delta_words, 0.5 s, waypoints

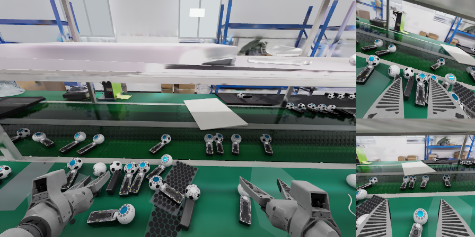R 289 427 325, 2 37 93, 100 2 -3, 119. L -286 449 353, -1 44 90, 96 -24 13, 64. Base. Camera 632, 1 49 87, 100 -2 0

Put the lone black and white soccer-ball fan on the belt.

R right 0 L left 59 down 23 away 26 tipnear 4 tipleft 3 open 1 B500500500
